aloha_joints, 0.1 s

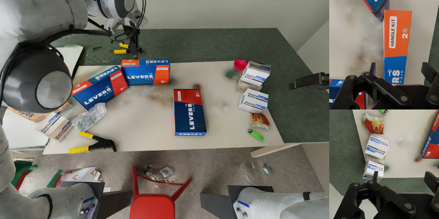R joints 10 -65 -17 -161 -17 124 3, 346 -432 373, 45 0 -89, -2 100 -1, 88. L joints -27 38 14 -72 -9 107 73, 693 167 220, -4 0 -100, 100 6 -4, 88. Camera 71 0 702, 50 1 -87, 2 -100 -1
[-0.465, 0.658, 0.240, -1.249, -0.164, 1.860, 1.265, 1.00, 0.172, -1.135, -0.292, -2.814, -0.297, 2.167, 0.051, 1.00]

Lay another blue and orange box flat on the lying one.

[-0.465, 0.658, 0.240, -1.249, -0.164, 1.860, 1.265, 1.00, 0.171, -1.131, -0.290, -2.808, -0.303, 2.161, 0.059, 1.00]
